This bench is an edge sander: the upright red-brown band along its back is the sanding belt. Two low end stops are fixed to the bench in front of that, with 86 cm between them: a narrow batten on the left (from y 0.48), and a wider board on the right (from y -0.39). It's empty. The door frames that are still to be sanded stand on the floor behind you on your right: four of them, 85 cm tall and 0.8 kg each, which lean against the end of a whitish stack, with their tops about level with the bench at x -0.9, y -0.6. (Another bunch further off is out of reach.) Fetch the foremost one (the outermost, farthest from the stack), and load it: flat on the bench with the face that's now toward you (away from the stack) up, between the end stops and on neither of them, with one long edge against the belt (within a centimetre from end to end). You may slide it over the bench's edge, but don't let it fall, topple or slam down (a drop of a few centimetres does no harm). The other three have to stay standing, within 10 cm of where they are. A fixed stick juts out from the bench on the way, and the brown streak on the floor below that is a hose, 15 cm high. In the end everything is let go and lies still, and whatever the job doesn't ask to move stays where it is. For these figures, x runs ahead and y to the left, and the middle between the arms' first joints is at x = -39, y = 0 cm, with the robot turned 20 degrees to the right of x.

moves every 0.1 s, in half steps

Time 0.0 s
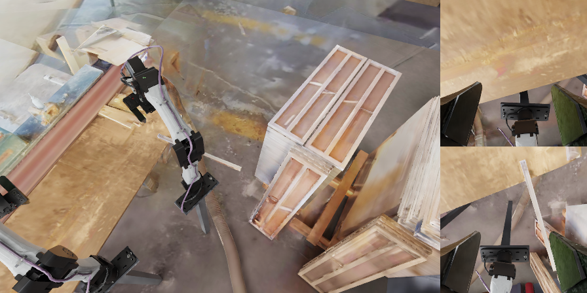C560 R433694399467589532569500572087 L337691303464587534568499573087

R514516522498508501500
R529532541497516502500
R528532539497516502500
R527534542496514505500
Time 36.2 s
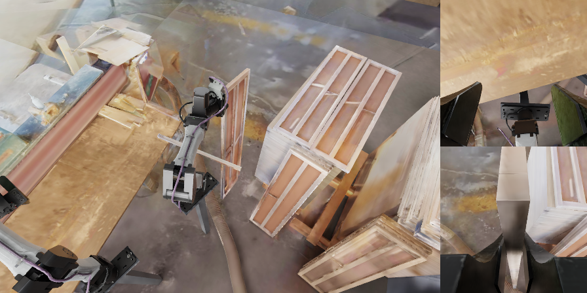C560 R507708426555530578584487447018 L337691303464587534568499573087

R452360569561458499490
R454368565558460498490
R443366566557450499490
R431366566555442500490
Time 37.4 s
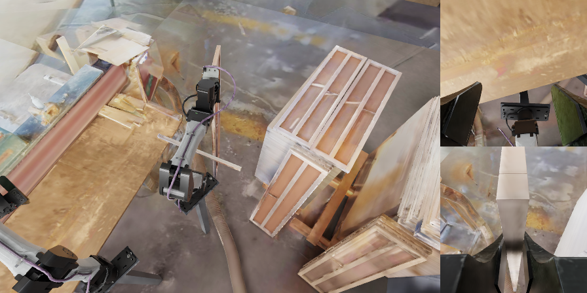C560 R492693437509520598600499491018 L337691303464587534568499573087

R419386552545436499490
R413380547548434500490
R408374545550430501490
R421384540548440500490
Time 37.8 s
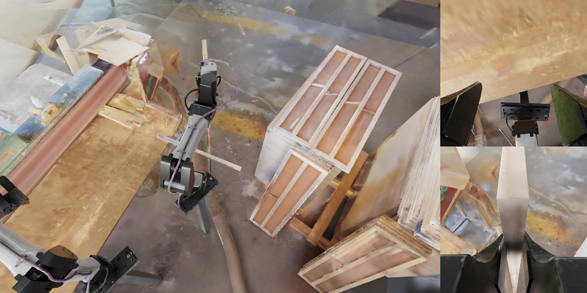C560 R485689441489517598599502511018 L337691303464587534568499573087

R415384538548436500490
R410382537549430502490
R399376539547422503490
R389376534548418504490
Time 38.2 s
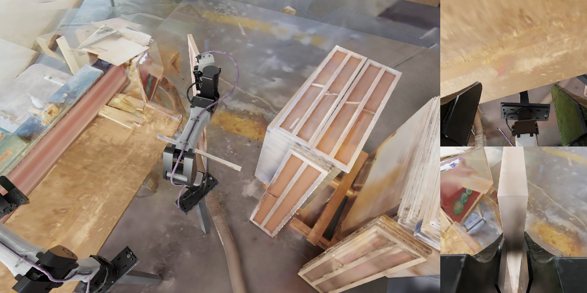C560 R478683447469512594595503531018 L337691303464587534568499573087

R378380517547416506490
R370386506544414505490
R390404495539428505490
R385412484535428506490
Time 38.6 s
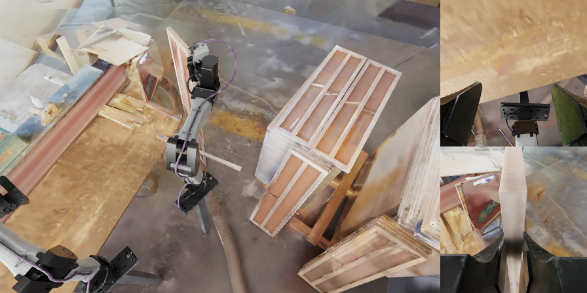C560 R468674450447503585585501553018 L337691303464587534568499573087

R381422475530426506490
R400434479527436504490
R396440465527434504490
R396446453527436504490
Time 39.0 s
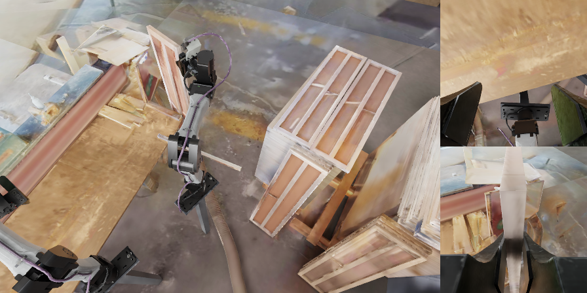C560 R457668448431497573573499569018 L337691303464587534568499573087

R405450457525440503490
R406456440528442499490
R408464421528444496490
R407472408529446493490
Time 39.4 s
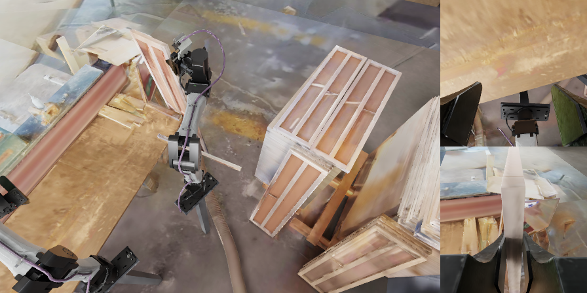C560 R448663445421492561561490579018 L337691303464587534568499573087

R406478392532450491490
R409482378534454490490
R413486373536456489490
R429490398528462491490
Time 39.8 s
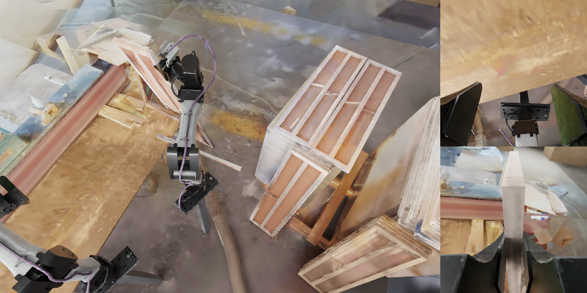C560 R438659433414489550551475582018 L337691303464587534568499573087

R432500403525466491490
R432512403525470491490
R429522398527474490490
R444518417522478490490
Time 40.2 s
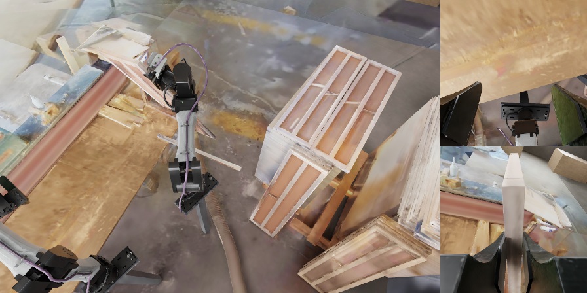C560 R430659420410488543544463582018 L337691303464587534568499573087

R447520418522480493490
R445528419522480493490
R439540411523480492490
R449532426519480492490
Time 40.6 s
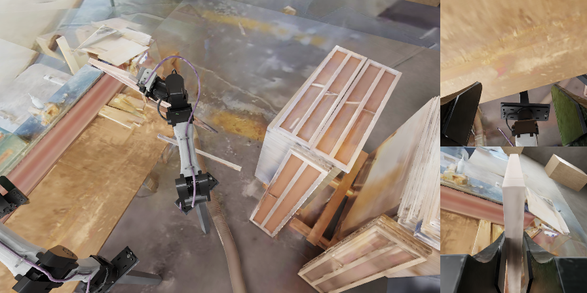C560 R424661410409489541541453578018 L337691303464587534568499573087

R449530426520480494490
R444532422520480494490
R435538411523478492490
R447530425520478494490
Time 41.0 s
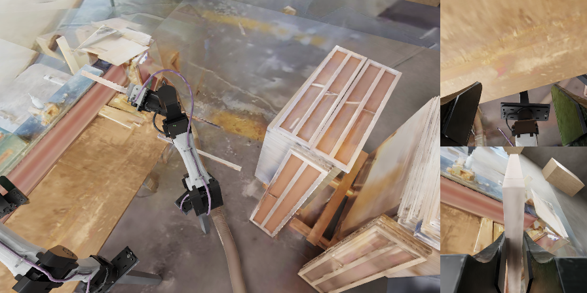C560 R419665400409491539538444574018 L337691303464587534568499573087

R447528425519480497490
R441532424519478497490
R432540413523478495490
R444528429521478499490
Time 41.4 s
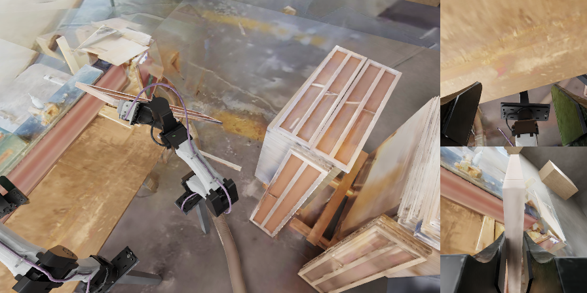C560 R413669391408493539534437569018 L337691303464587534568499573087

R442530426521478499490
R435532423521476499490
R425540410524474496490
R435530425520474501490
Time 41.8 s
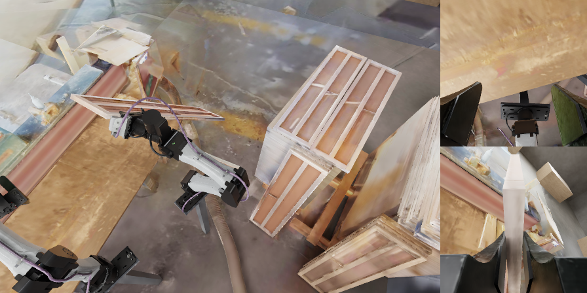C560 R408675382408496538529429564018 L337691303464587534568499573087

R435528423520474501490
R429528417520474506490
R422536405524474504490
R429526417520474506490
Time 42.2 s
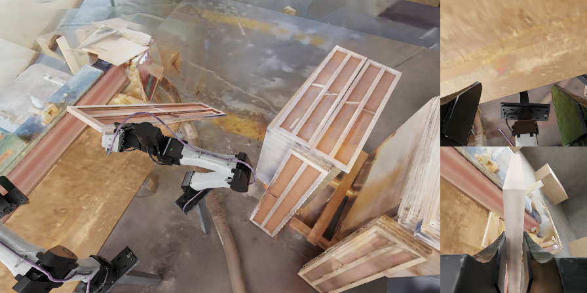C560 R404681374407499537524423559018 L337691303464587534568499573087

R428524418520474509490
R422528413522472507490
R412542397524470504490
R420536406521468503490
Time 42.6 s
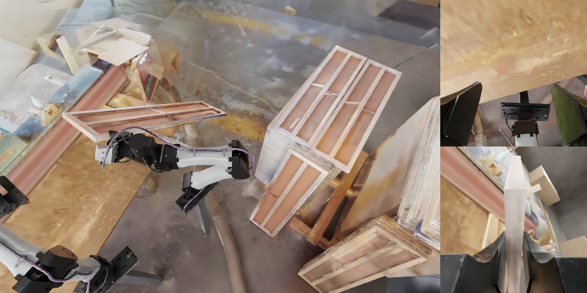C560 R398685368408498539524419553018 L337691303464587534568499573087

R422540405521468503490
R423548400520468501490
R419558386523466499490
R426552398520464501490
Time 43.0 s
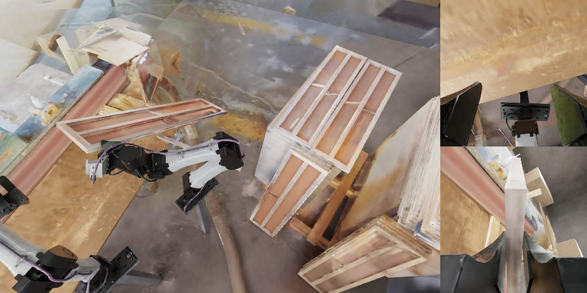C560 R391690361408498539521414547019 L337691303464587534568499573087

R430556400519464500490
R432560396519464500490
R424572383521464496490
R436566394519462497490
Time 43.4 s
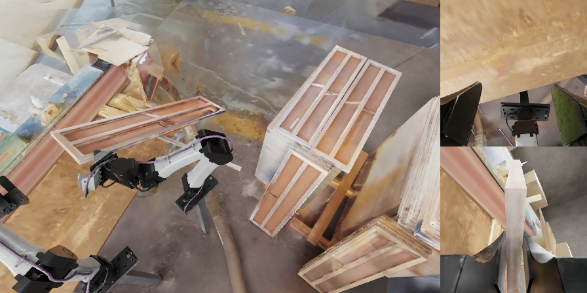C560 R384696354408498538519411541019 L337691303464587534568499573087

R440570396517462496490
R441574395518462495490
R432590384521462491490
R443580394516462492490
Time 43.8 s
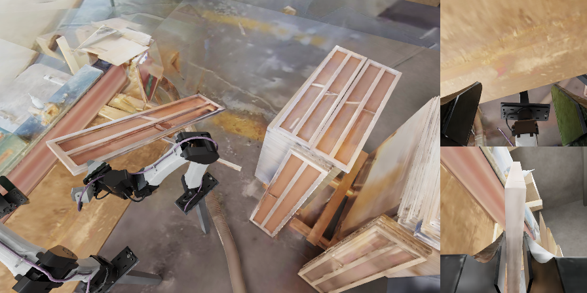C560 R378703347407499538515407535018 L337691303464587534568499573087

R447576396516462492490
R446574395515462493490
R436586387518460491490
R444576396513460491490
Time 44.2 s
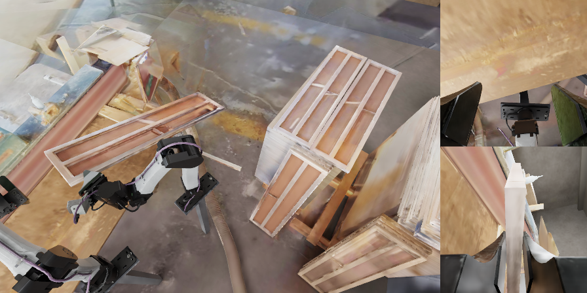C560 R372712341407501537511405529018 L337691303464587534568499573087

R446574395513460491490
R445572393512460492490
R438586386512460490490
R450584394511460488490
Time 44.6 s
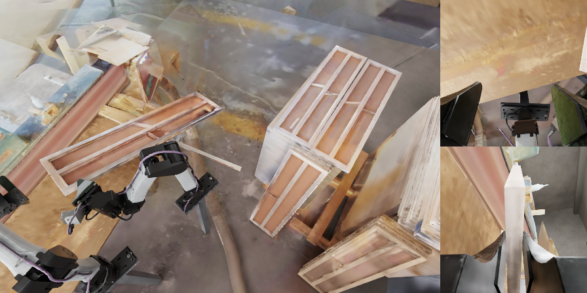C560 R365718334407502537508403525018 L337691303464587534568499573087

R454590396512460485490
R452592397512460485490
R445602390512462482490
R458598399511462483490
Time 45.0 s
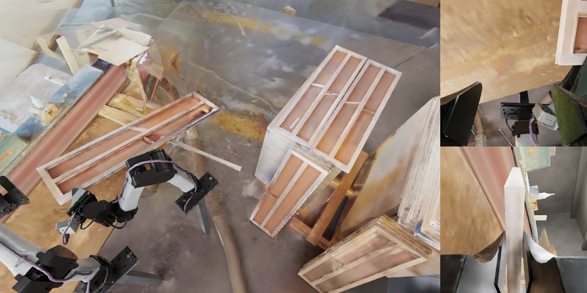C560 R358725328407504536504402521018 L337691303464587534568499573087

R461602399509460480490
R459606400507462478490
R454612399508464476490
R469606408506462477490
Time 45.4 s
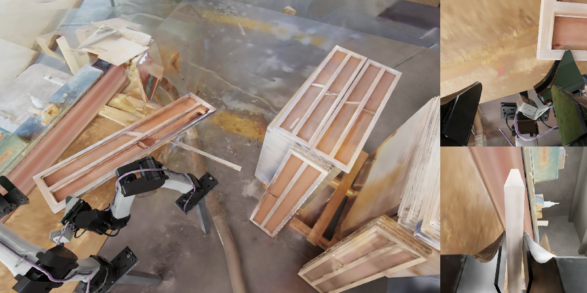C560 R352730322406506535500402518018 L337691303464587534568499573087

R482604417506462477490
R483604423505464475490
R478610422504464473490
R477614420503464472490
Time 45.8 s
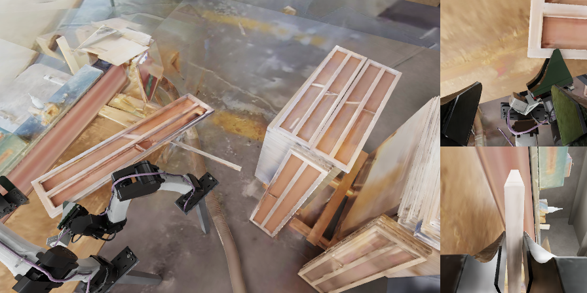C560 R348733319406509534497402517018 L337691303464587534568499573087

R483614423502464470490
R487612425503464472490
R491608427501464473490
R494608428501464473490
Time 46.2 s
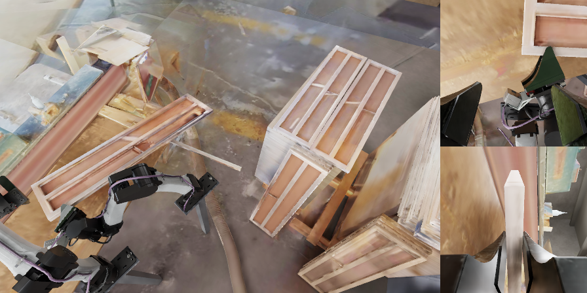C560 R346737317407512534493402517018 L337691303464587534568499573087

R495608429501464473490
R495606429501464473490
R495606429503464475490
R499602432501464476490
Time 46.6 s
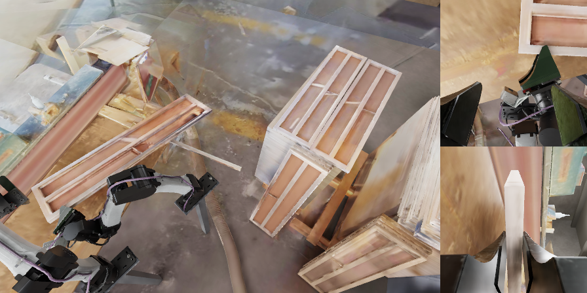C560 R344739316407515534491402517018 L337691303464587534568499573087

R501598435502464477490
R504594436500466478490
R505592437500466478490
R505592437500466478490
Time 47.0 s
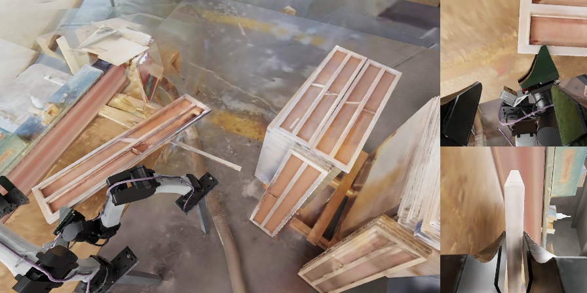C560 R344740315407516534490402517018 L337691303464587534568499573087

R505592437501466480490
R503584443501466480490
R501564454499470484490
R499538469498476489490
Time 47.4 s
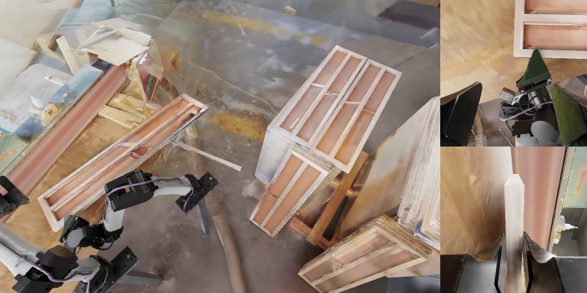C560 R345749310406522526482403515018 L337691303464587534568499573087

R497520481497482495490
R496512486498486497490
R495506489499490498490
R494498494
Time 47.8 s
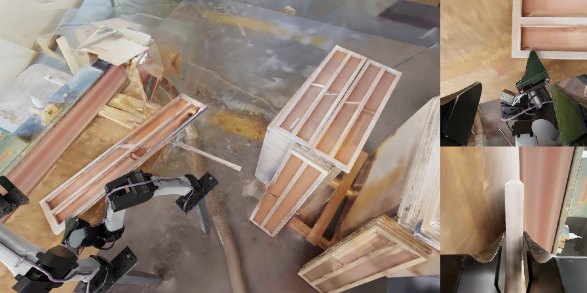C560 R345751308405525520478404514018 L337691303464587534568499573087

R496496501
R497496502
R498496504
R498496504
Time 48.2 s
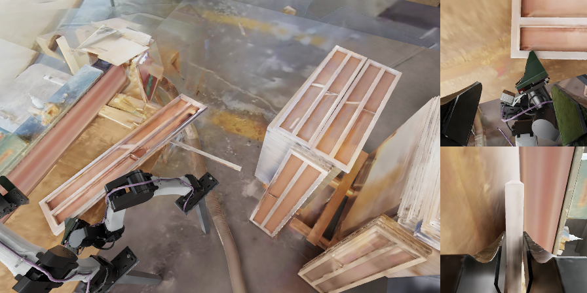C560 R345751307405525519478404514018 L337691303464587534568499573087

R498496504
R499496506
R499496506
R499496506
R497496509500502500519
R493498512497502499519
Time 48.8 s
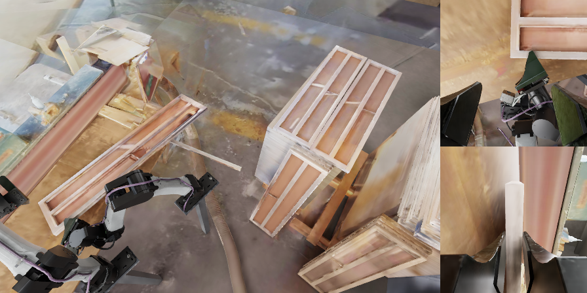C560 R344751307405525517477404513028 L337691303464587534568499573087

R490500514494502494534
R489500517490506495518
R487500525481510486527
R485496529474514481517
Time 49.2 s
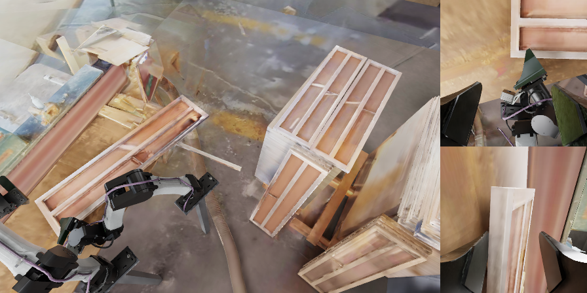C560 R343755306406532512469406513066 L337691303464587534568499573087

R488490529466516477526
R493482526462518475516
R509480518460520471510
R523490506462518467500
